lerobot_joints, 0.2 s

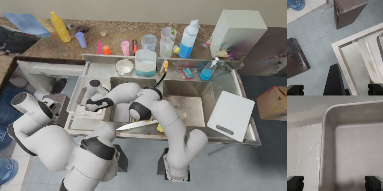R joints 44 55 20 -82 -4 149 21, 368 431 82, -6 34 -94, 99 -13 -11, 76. L joints 43 -44 24 -159 18 116 30, 118 547 313, 0 0 -100, 93 -38 0, 78. Camera -178 -27 1195, 50 3 -87, 6 -100 0
{"right_j1.pos": 44.1, "right_j2.pos": 55.3, "right_j3.pos": 20.4, "right_j4.pos": -81.5, "right_j5.pos": -4.1, "right_j6.pos": 149.4, "right_j7.pos": 20.8, "right_grip.pos": 97, "left_j1.pos": 43.2, "left_j2.pos": -44.1, "left_j3.pos": 24.1, "left_j4.pos": -159.2, "left_j5.pos": 18.4, "left_j6.pos": 116.3, "left_j7.pos": 29.7, "left_grip.pos": 100}

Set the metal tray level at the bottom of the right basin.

{"right_j1.pos": 45.2, "right_j2.pos": 58.9, "right_j3.pos": 19.8, "right_j4.pos": -77.5, "right_j5.pos": -4.4, "right_j6.pos": 149.7, "right_j7.pos": 21.0, "right_grip.pos": 100, "left_j1.pos": 43.2, "left_j2.pos": -44.1, "left_j3.pos": 24.1, "left_j4.pos": -159.2, "left_j5.pos": 18.4, "left_j6.pos": 116.3, "left_j7.pos": 29.7, "left_grip.pos": 100}
